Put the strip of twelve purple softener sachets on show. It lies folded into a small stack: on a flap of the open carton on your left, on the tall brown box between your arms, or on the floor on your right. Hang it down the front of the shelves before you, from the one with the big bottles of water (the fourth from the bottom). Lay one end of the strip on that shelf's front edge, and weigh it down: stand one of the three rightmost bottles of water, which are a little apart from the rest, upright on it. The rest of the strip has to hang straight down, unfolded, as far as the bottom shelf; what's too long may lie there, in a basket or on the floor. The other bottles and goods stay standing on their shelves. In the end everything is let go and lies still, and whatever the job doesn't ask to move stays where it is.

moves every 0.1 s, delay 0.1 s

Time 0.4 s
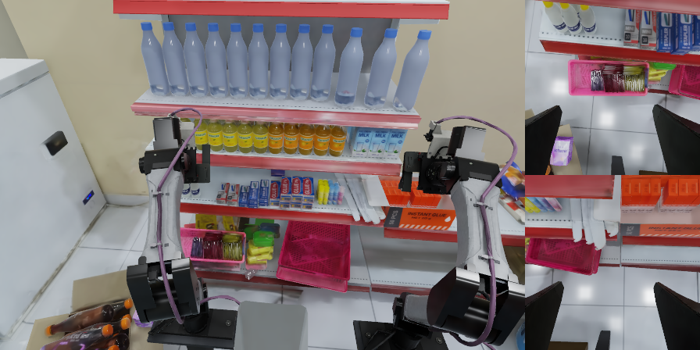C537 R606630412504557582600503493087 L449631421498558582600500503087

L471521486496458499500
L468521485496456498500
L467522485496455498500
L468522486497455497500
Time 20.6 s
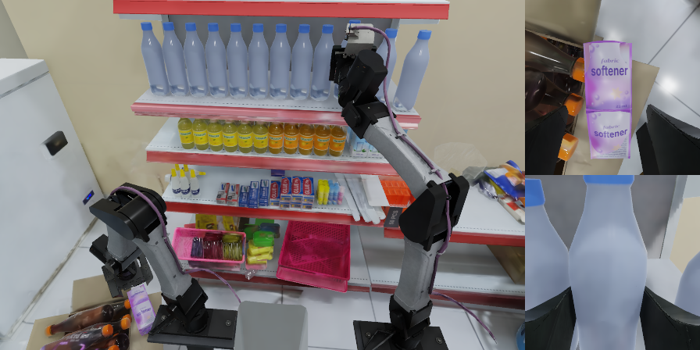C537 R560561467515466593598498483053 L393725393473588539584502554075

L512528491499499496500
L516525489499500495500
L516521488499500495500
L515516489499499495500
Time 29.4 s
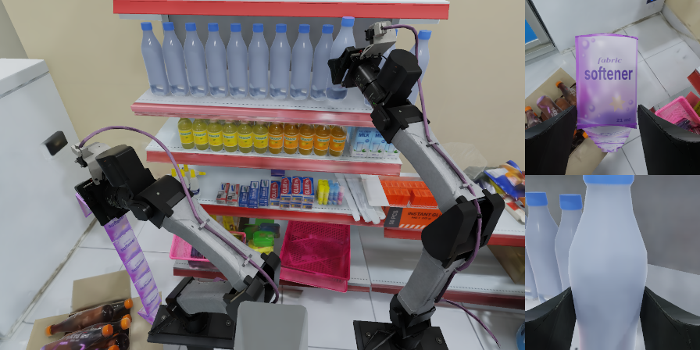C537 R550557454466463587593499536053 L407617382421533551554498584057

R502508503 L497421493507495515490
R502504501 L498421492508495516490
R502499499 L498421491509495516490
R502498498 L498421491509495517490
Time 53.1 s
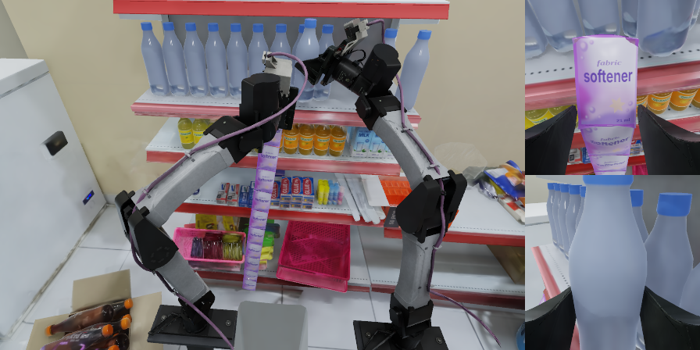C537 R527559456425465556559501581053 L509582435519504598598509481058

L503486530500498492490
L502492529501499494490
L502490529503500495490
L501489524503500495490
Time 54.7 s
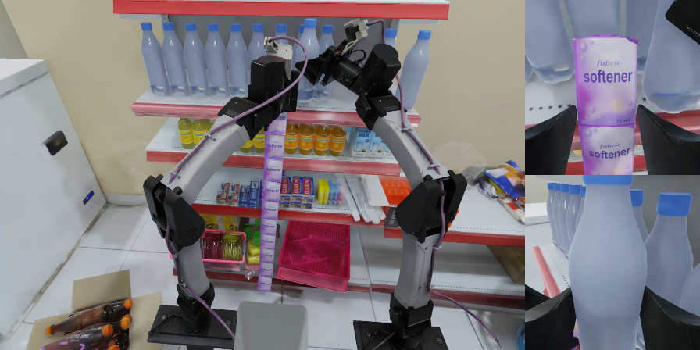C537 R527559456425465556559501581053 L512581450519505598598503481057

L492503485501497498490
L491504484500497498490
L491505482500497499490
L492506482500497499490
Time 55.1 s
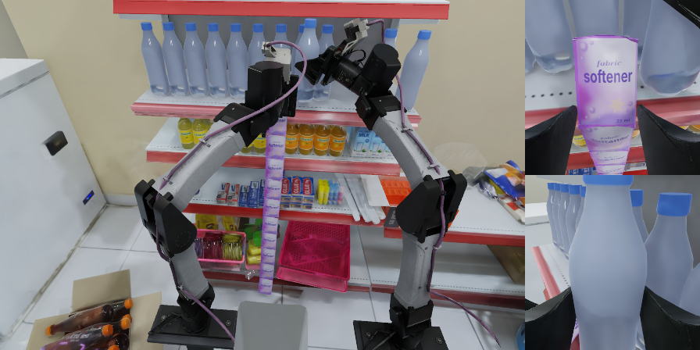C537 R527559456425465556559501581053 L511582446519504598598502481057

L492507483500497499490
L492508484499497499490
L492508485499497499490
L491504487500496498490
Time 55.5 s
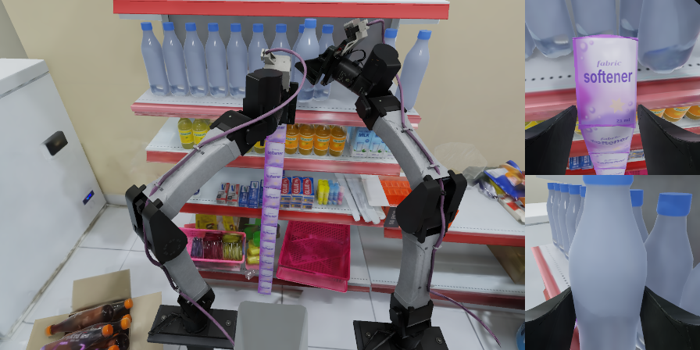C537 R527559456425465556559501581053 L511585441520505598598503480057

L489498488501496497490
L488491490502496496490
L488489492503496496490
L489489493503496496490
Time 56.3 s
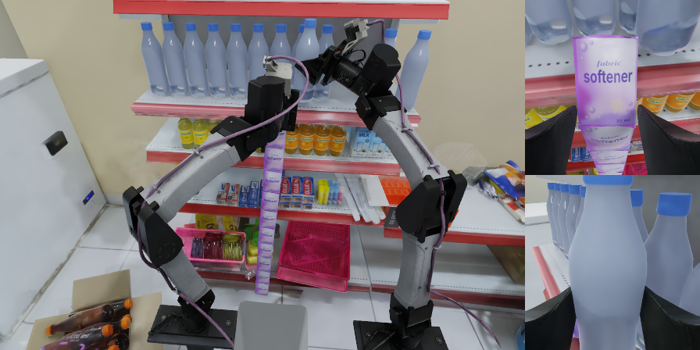C537 R527559456425465556559501581053 L511588438519506598598504481057

L493492496502498497490
L497496498
hold
L502503501
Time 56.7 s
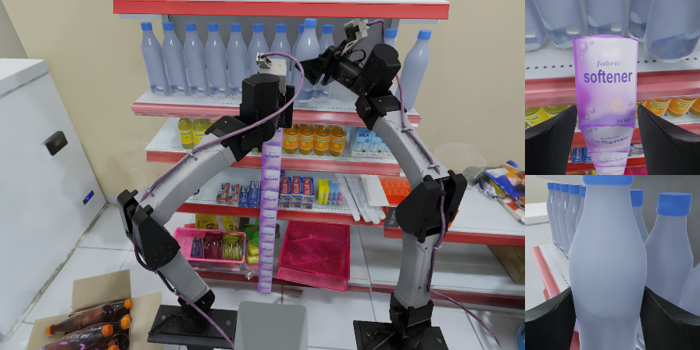C537 R527559456425465556559501581053 L508585437516504599599502484057

L502503502
L502503502
L502503501
L502503501
L502502501
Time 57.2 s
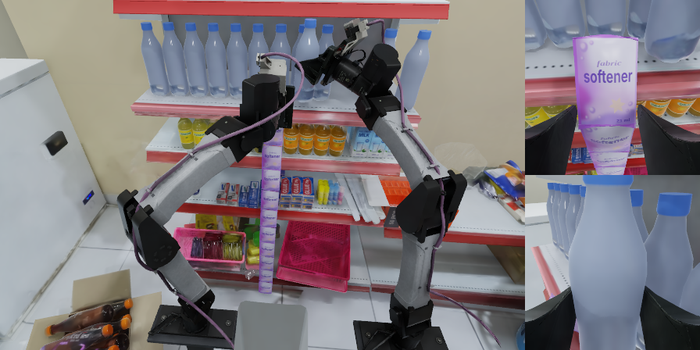C537 R527559456425465556559501581053 L508585437516504599599501484057

L502501501
hold
hold
L501504500501500500490
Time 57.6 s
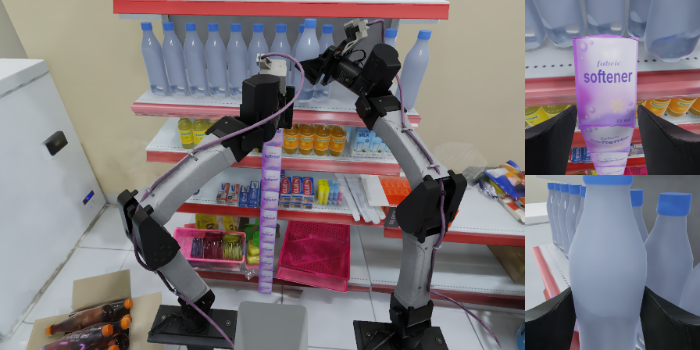C537 R527559456425465556559501581053 L508585437516504599599501484057

L500507498
L498517493505500500490
L495521488509500499490
L493525490512500499490
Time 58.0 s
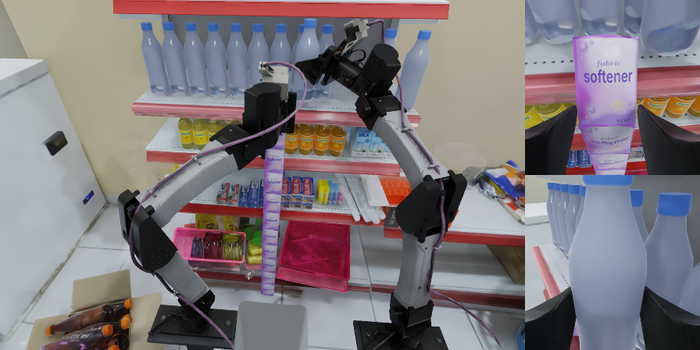C537 R527559456425465556559501581053 L510588437517498599599501483057

L497534497512500499490
L503539506512500500490
L504537508513500502490
L503529508512501502490
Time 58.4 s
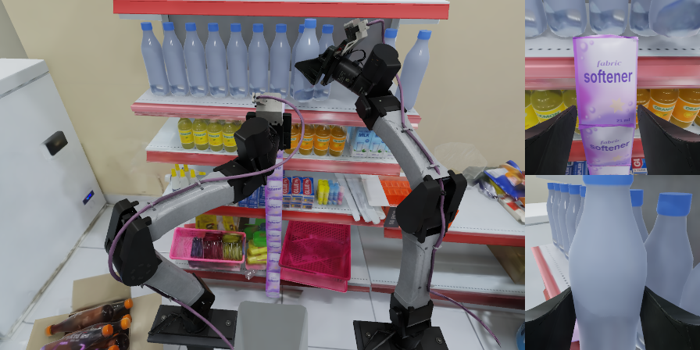C537 R527559456425465556559501581053 L508597436514479597599498485057

L504522509510502503490
L505517509507502504490
L507515508504502505490
L506509505502503504490
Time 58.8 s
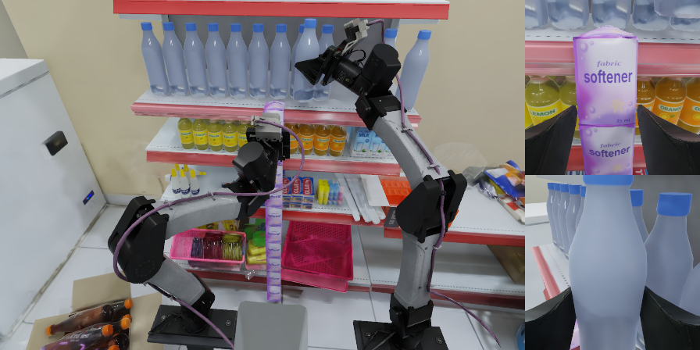C537 R527559456425465556559501581053 L508604438513468594599497486057

L504504504502502504490
L503502503501502503490
L503501503501502503490
L503502503501502503490
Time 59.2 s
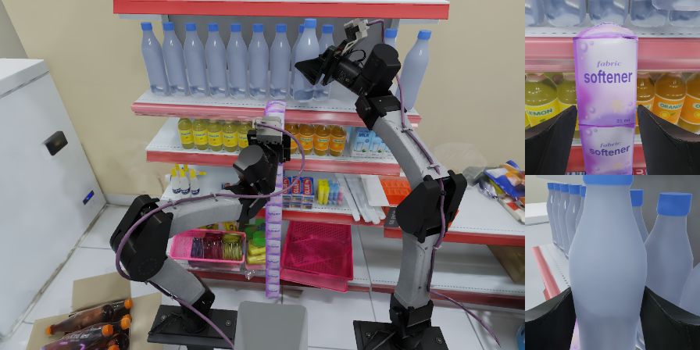C537 R527559456425465556559501581053 L508605439514466593599498485057

L503502503500502503490
L503502502500501503490
L503502501
L502502501
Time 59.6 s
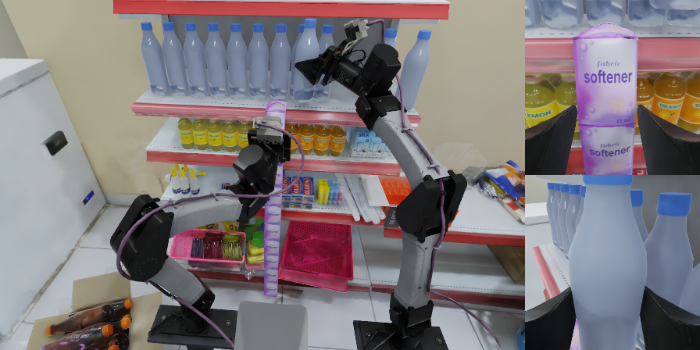C537 R527559456425465556559501581053 L509605439515466593599500484057

hold
hold
hold
hold
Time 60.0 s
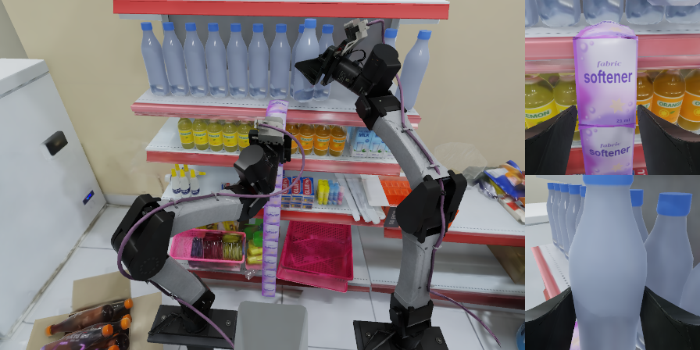C537 R527559456425465556559501581053 L509605439516466593599501483057

hold
hold
hold
hold
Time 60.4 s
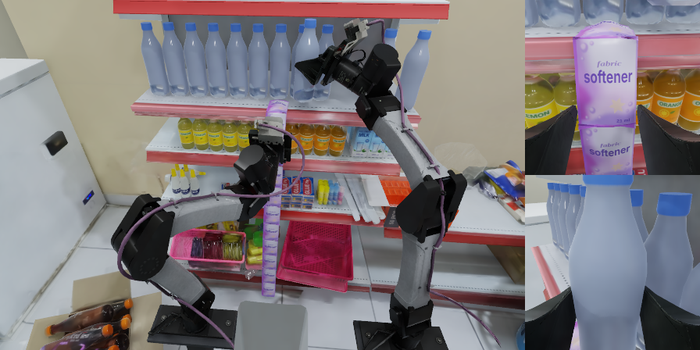C537 R527559456425465556559501581053 L509605439516466593599501483057

hold
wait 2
R494500501
R488500501
R477499504
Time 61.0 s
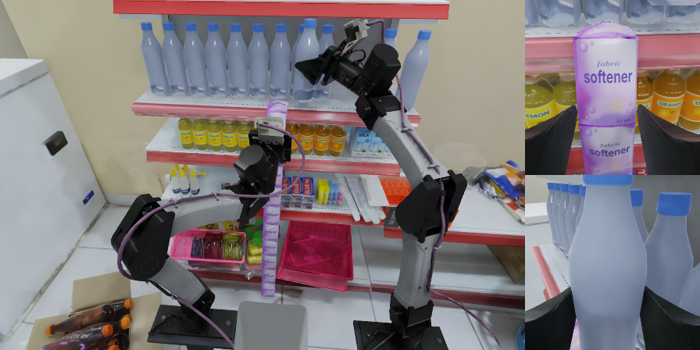C537 R526559456425465556559502581053 L509605439516467593599501484057

R467497504
R463492503503501501490
R465488501504502501490
R474488500505503501490
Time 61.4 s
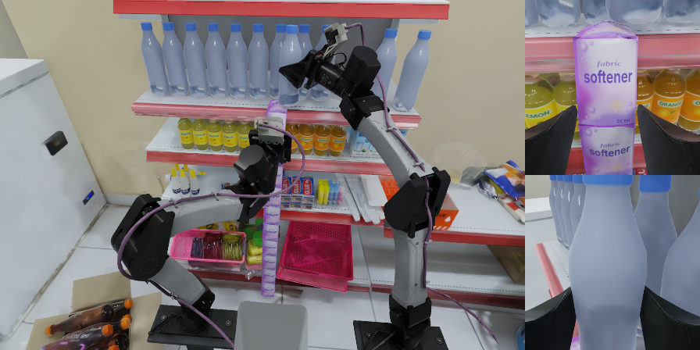C537 R514563459423468555557504582053 L509605439516467593599501484057

R482490499505504502490
R493494498505504502490
R498499498504503501490
R500506498
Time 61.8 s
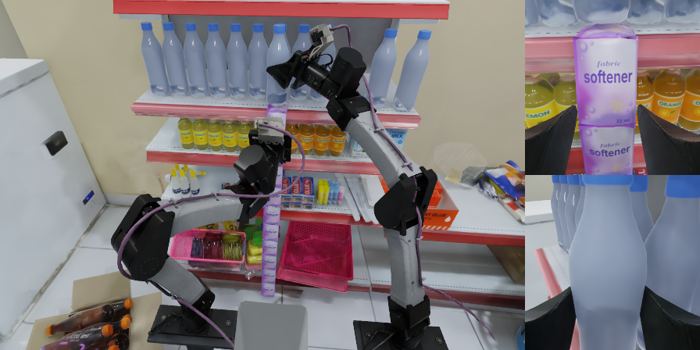C537 R507564460424465555558502581053 L509605439516467593599501484057

R502506495
R501507495
R500509496
R499509497
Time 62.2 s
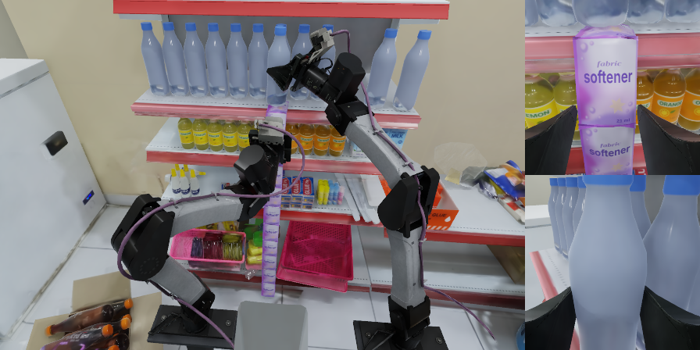C537 R508564459426462556560501580053 L509605439516467593599501483057

R498508498498499498490
R498508498497499498490
R497509498497499498490
R497508498498499498490
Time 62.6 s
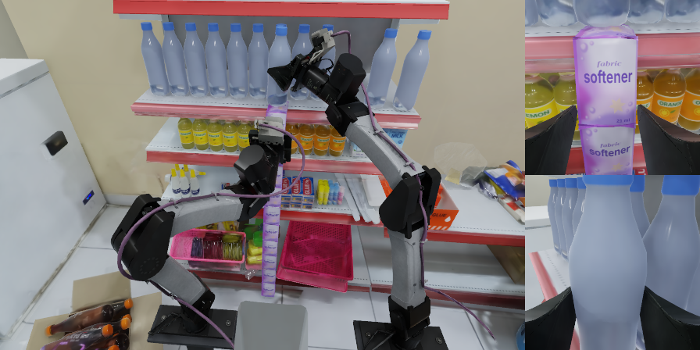C537 R509564459426462556560501580053 L509605439516467593599501484057

R497508499498499498490
R496508501
R496507501
R496507501
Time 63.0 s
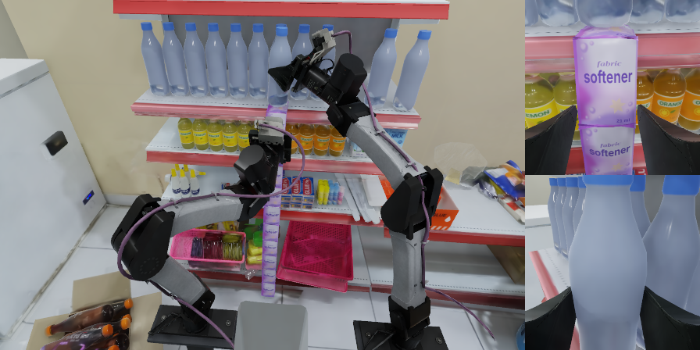C537 R509564458426463556561500580053 L509605439516467593599501484057

R497506501
R497506502
R497505502
R497505501
R498504501
R498505501
R498504501
R498504501
R498504501
R498504501
R498504501
R498504501
R498504501
R498503501
R498504502499499500519
R498503502499499500519
R498503501499499500516
R503490500503501502500
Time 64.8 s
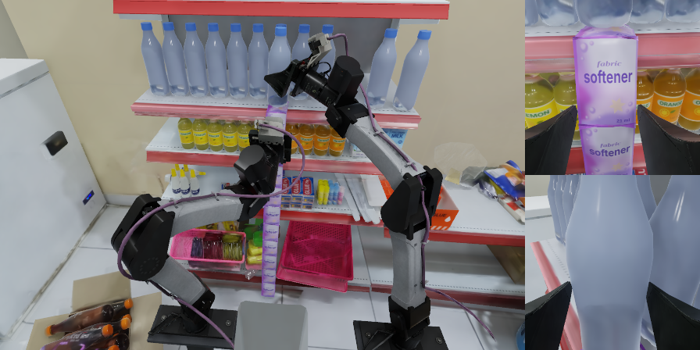C537 R507568458424468556559502581071 L509605439516467593599501484057

R506486500504502503500
R507486500504503503500
R506489501503503502500
R506491501502503501500 L500499500500500500518
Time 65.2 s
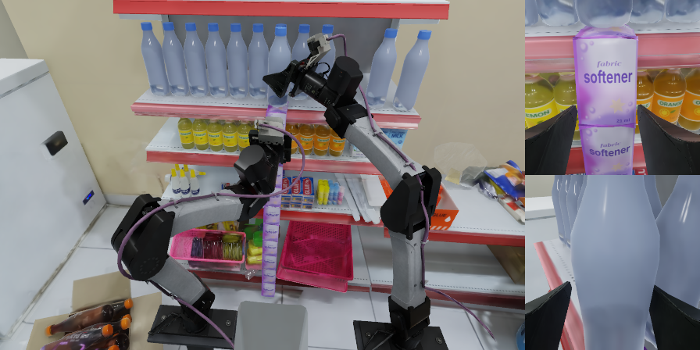C537 R507568458424466555558502581072 L509605439516467593599501484057

R505491501502502501500 L500499500500500500518
R505493501 L500499500500500500513
R503497501
R501502502
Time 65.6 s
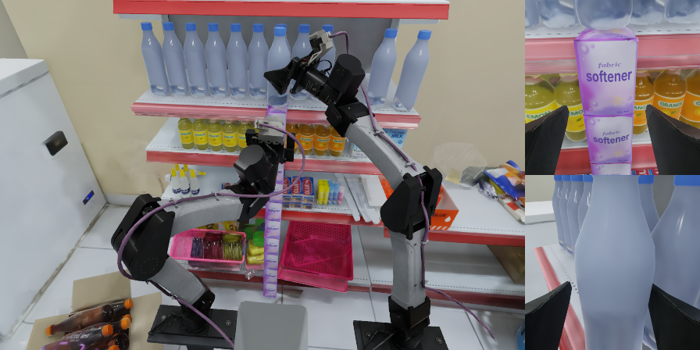C537 R507565458425464555559501581072 L509605439516466593599502484073

R500502501
hold
hold
hold
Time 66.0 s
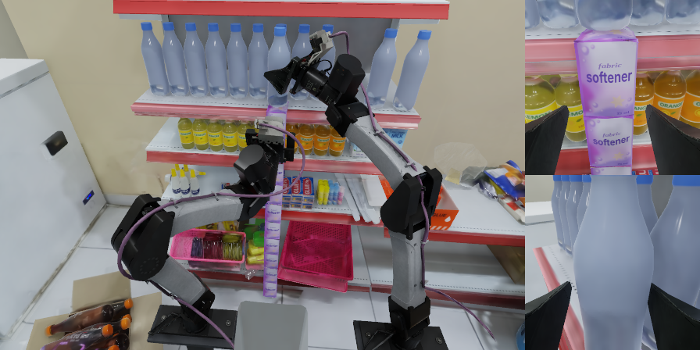C537 R507565458425464555559501581072 L509605439516466593599502484073

hold
R503501498 L499501494
R506501496 L498501488
R516502488 L492501471
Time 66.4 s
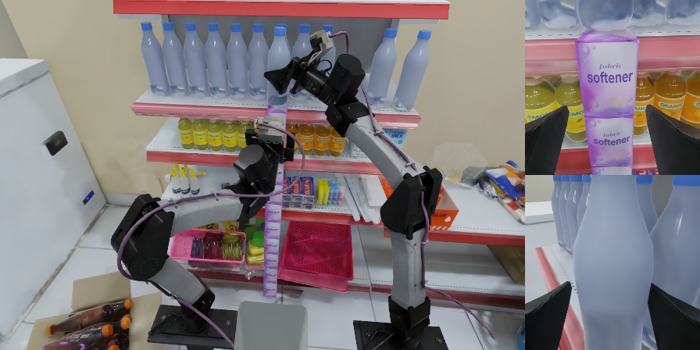C537 R507565458425465556559501581072 L509604439515466593599501484073

R526499480 L489506457
R538489467 L479513453498499503500
R544480457504499502500 L471519458497498505500
R542479455504498502500 L469521466497497506500
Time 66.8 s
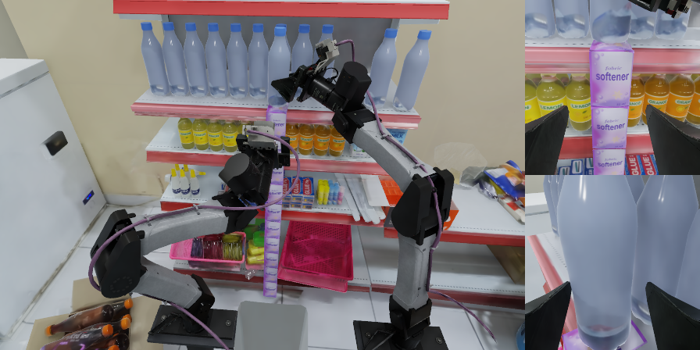C537 R515570456425468558561502579071 L504600424516463591598497481073

R536484459503497502500 L472520471497497506500
R524492469501496501500 L481521481497497506500
R515499478500496500500 L489522488496498507500
R507501485499497500500 L497522496496498507500
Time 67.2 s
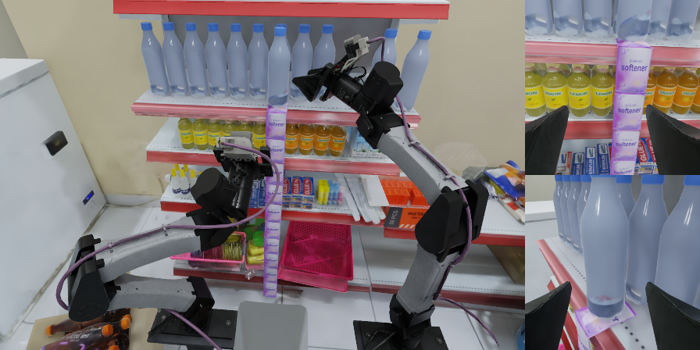C537 R526565446427464557561501579071 L493598413514462591598494483073

R503500488 L504523500497499508500
R502496489 L507522503497499507500
R503495488 L507520502498500507500
R503495488 L507518502498500506500
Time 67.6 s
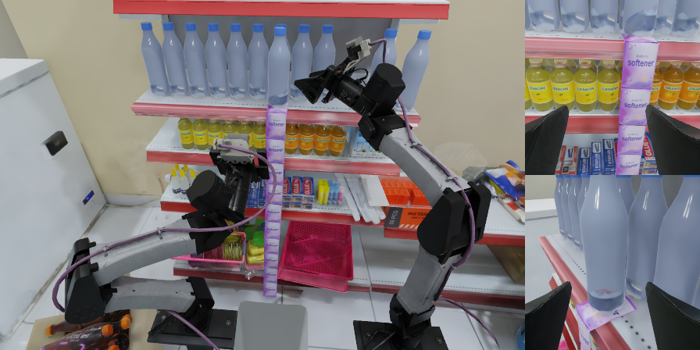C537 R527566446426465557561501579071 L492600412513463592599496484073

R503495490 L508518502498501506500
R502496494 L507514502498501504500
R500500498 L505508501499501503500
R500503501 L504505501
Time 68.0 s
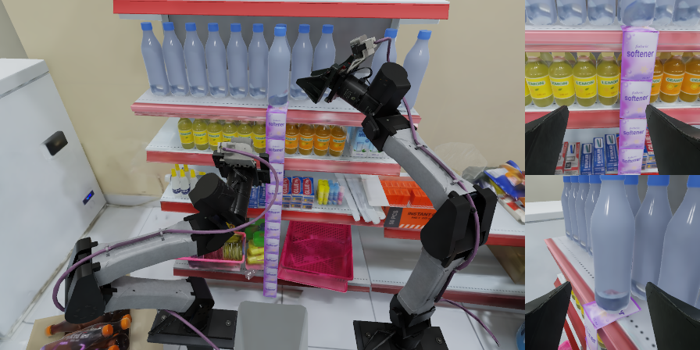C537 R528564443425464556559501580071 L493603412514465593599499485073

R500503502 L503503501
L502502500
L502501500
hold
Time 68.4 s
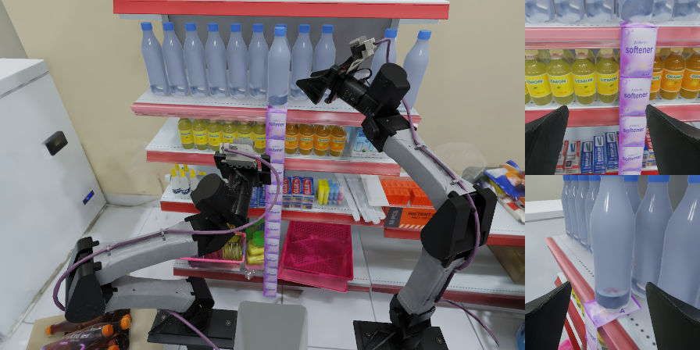C537 R528565443425464556559501581071 L493604413515466593599500484073

hold
hold
hold
hold
